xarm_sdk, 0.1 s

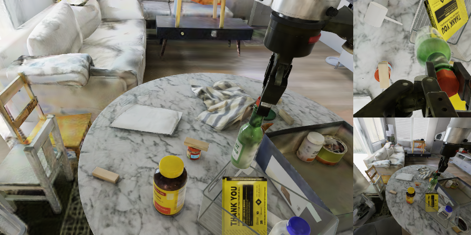R 553 77 319, 1 1 -100, -51 86 0, 24. Camera 381 445 569, 59 -51 -62, -62 -79 6
arm.set_servo_cartesian([553.0, 76.5, 318.8, 179.8, 0.7, -149.4])
arm.set_gripper_position(231)

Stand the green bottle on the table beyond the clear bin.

arm.set_servo_cartesian([586.7, 87.0, 336.6, 179.7, -0.2, -145.9])
arm.set_gripper_position(0)
